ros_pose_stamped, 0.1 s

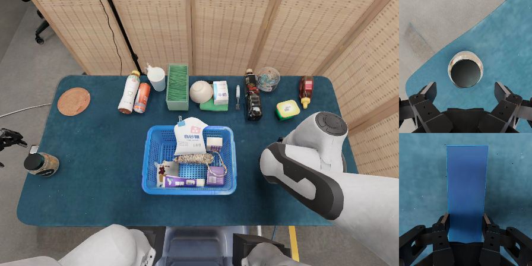R 353 -268 117, -2 0 -100, -100 -6 2, 45. L 281 678 174, 0 -1 -100, 84 -55 0, 85. Camera 146 7 839, 38 3 -92, 9 -100 0
right_pose: {position: {x: 0.3535, y: -0.2679, z: 0.1171}, orientation: {x: 0.729, y: -0.685, z: -0.008, w: 0.004}}
right_gripper: {position: 0.0449}
left_pose: {position: {x: 0.2813, y: 0.6776, z: 0.1744}, orientation: {x: 0.879, y: 0.477, z: -0.001, w: 0.003}}
left_gripper: {position: 0.0850}

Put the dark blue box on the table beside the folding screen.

right_pose: {position: {x: 0.3678, y: -0.2712, z: 0.0800}, orientation: {x: 0.738, y: -0.675, z: 0.001, w: 0.001}}
right_gripper: {position: 0.0046}
left_pose: {position: {x: 0.2813, y: 0.6775, z: 0.1743}, orientation: {x: 0.879, y: 0.477, z: -0.001, w: 0.003}}
